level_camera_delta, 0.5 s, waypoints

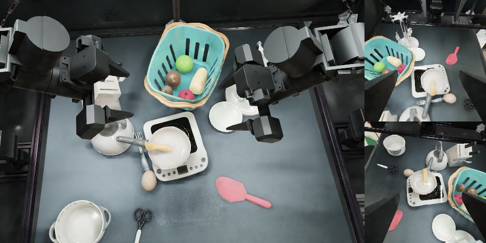R 89 544 262, -71 71 -5, -15 -8 99, 86. L -113 510 274, 76 64 11, 15 -1 -99, 86. Camera 823, 0 92 39, 100 1 0

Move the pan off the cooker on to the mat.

R435642462531442465500 L500500500500500500501
